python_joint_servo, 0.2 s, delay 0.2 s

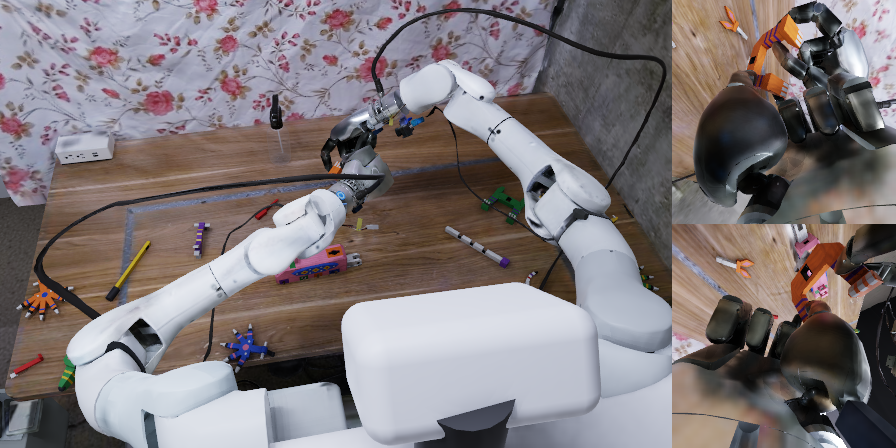R joints 11 -27 -59 -56 1 22 60, 605 -6 226, -52 33 -79, -79 -55 28, 14, tips 4 -160 235, 4 -182 237, 9 -149 145, 31 -152 139, 49 -153 126. L joints 14 44 61 -126 77 0 -37, 552 -47 239, 58 6 -81, 63 -67 40, 27, tips -32 153 226, -32 191 223, -17 158 128, 3 162 122, 21 171 111. Camera -174 120 1060, 61 -9 -78, -15 -99 0
right.servo_j([0.193, -0.468, -1.037, -0.973, 0.024, 0.375, 1.052])
right.gripper.move(0.014)
right.move_thumb(0.004, -0.160, 0.235)
right.move_index(0.004, -0.182, 0.237)
right.move_middle(0.009, -0.149, 0.145)
right.move_ring(0.031, -0.152, 0.139)
right.move_little(0.049, -0.153, 0.126)
left.servo_j([0.248, 0.767, 1.064, -2.203, 1.337, 0.005, -0.644])
left.gripper.move(0.027)
left.move_thumb(-0.032, 0.153, 0.226)
left.move_index(-0.032, 0.191, 0.223)
left.move_middle(-0.017, 0.158, 0.128)
left.move_ring(0.003, 0.162, 0.122)
left.move_little(0.021, 0.171, 0.111)

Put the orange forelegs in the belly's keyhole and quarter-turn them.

right.gripper.move(0.000)
left.servo_j([0.251, 0.766, 1.067, -2.198, 1.348, 0.004, -0.637])
left.gripper.move(0.000)
left.move_thumb(-0.029, 0.161, 0.222)
left.move_index(-0.029, 0.181, 0.220)
